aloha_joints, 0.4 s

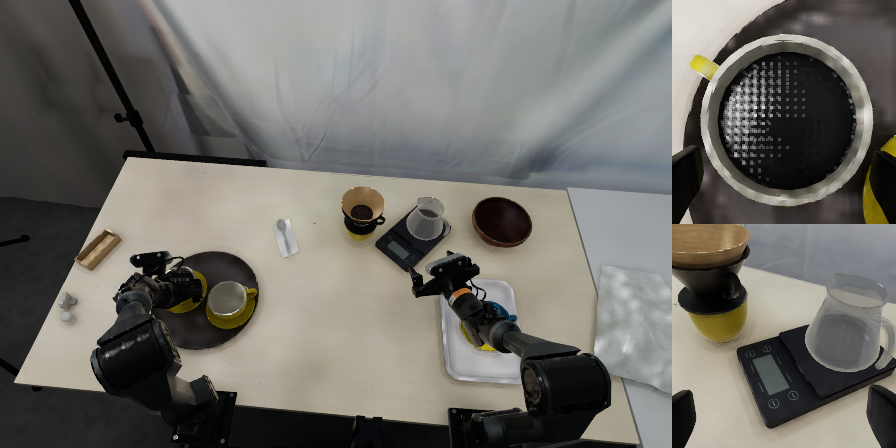R joints 12 88 -23 -20 -35 8, 356 -192 147, 83 36 -43, 42 -90 5, 99. L joints 35 83 -35 -28 26 46, 256 432 72, 42 9 -90, 23 -97 1, 99. Camera -137 15 1023, 56 3 -83, 8 -100 2
[0.607, 1.453, -0.607, -0.484, 0.448, 0.808, 0.99, 0.204, 1.543, -0.409, -0.345, -0.602, 0.145, 0.99]

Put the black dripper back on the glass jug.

[0.612, 0.901, -0.485, -0.360, 0.545, 0.496, 1.00, 0.239, 2.068, -0.758, -0.560, -1.069, 0.209, 1.00]
